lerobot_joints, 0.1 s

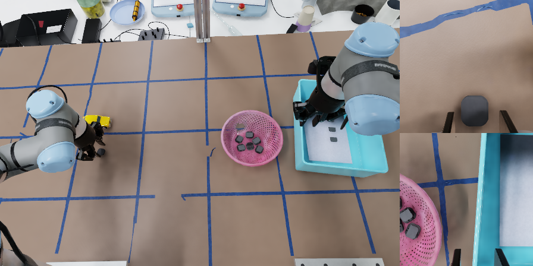R joints 82 -88 114 -116 -90 -3, 485 -305 172, 0 0 -100, -10 -99 0, 34. L joints -72 -105 -126 -39 89 -60, 477 383 27, 0 1 -100, 97 -23 0, 42. Camera 167 -10 806, 42 4 -91, -2 -100 -5
{"right_j1.pos": 81.9, "right_j2.pos": -87.8, "right_j3.pos": 113.7, "right_j4.pos": -115.7, "right_j5.pos": -89.9, "right_j6.pos": -2.5, "right_grip.pos": 38, "left_j1.pos": -72.4, "left_j2.pos": -105.5, "left_j3.pos": -125.9, "left_j4.pos": -38.7, "left_j5.pos": 88.9, "left_j6.pos": -59.7, "left_grip.pos": 48}

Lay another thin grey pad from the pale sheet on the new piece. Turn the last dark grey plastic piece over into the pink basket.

{"right_j1.pos": 80.7, "right_j2.pos": -86.8, "right_j3.pos": 114.2, "right_j4.pos": -117.2, "right_j5.pos": -89.9, "right_j6.pos": -3.7, "right_grip.pos": 39, "left_j1.pos": -72.3, "left_j2.pos": -105.6, "left_j3.pos": -125.9, "left_j4.pos": -38.5, "left_j5.pos": 88.9, "left_j6.pos": -59.6, "left_grip.pos": 48}
